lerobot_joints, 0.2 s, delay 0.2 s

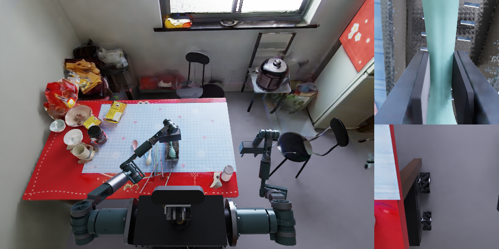R joints -70 74 101 -112 17 134 -3, 427 -416 124, 1 2 -100, -1 -100 -2, 80. L joints -133 -105 138 -61 -23 101 -58, 546 103 68, -1 0 -100, 15 -99 0, 14. Camera -90 -40 1320, 54 2 -84, 0 -100 -2
{"right_j1.pos": -70.4, "right_j2.pos": 73.8, "right_j3.pos": 100.7, "right_j4.pos": -112.4, "right_j5.pos": 17.2, "right_j6.pos": 133.5, "right_j7.pos": -3.1, "right_grip.pos": 100, "left_j1.pos": -132.9, "left_j2.pos": -105.3, "left_j3.pos": 137.5, "left_j4.pos": -60.9, "left_j5.pos": -22.5, "left_j6.pos": 100.7, "left_j7.pos": -58.4, "left_grip.pos": 17}

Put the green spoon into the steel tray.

{"right_j1.pos": -70.4, "right_j2.pos": 73.8, "right_j3.pos": 100.7, "right_j4.pos": -112.4, "right_j5.pos": 17.2, "right_j6.pos": 133.5, "right_j7.pos": -3.1, "right_grip.pos": 100, "left_j1.pos": -133.0, "left_j2.pos": -105.5, "left_j3.pos": 138.0, "left_j4.pos": -59.7, "left_j5.pos": -22.5, "left_j6.pos": 99.8, "left_j7.pos": -58.6, "left_grip.pos": 11}
